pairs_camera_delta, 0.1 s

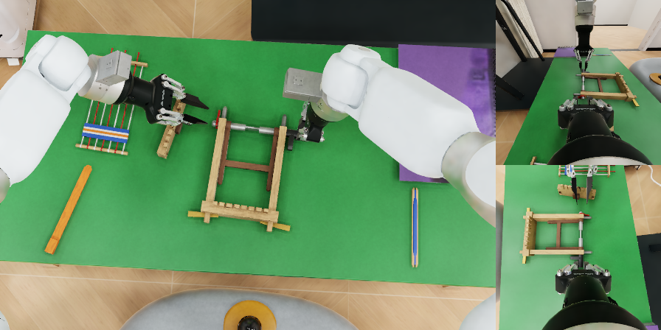R 102 -60 1243, -20 25 95, 14 -95 28, 16. L -86 -97 1221, 77 23 60, -9 96 -26, 29. Camera 1461, 0 -26 -97

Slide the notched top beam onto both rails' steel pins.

R: position x=+0 y=+0 z=+0 rotation rx=+0.0 ry=+0.0 rz=-0.1 grip=-16 | L: position x=-13 y=+6 z=-19 rotation rx=+0.0 ry=-6.1 rz=-9.1 grip=+1
